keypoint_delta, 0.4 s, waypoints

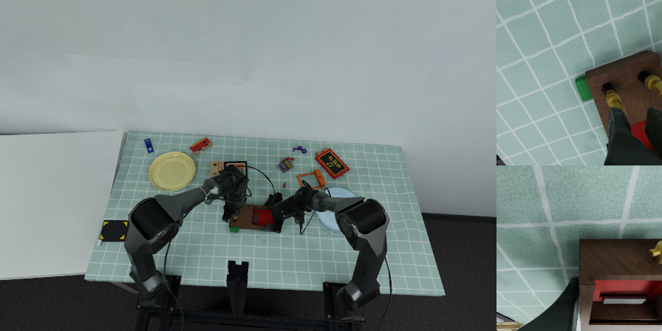R 95 1005 398, -50 87 4, -8 -1 -100, 86. L -19 923 392, 0 100 -1, 44 0 90, 23. Camera 1025, 2 85 53, 100 -3 0

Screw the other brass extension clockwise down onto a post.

R500500500499500494500500506 L497499491499500498502500507
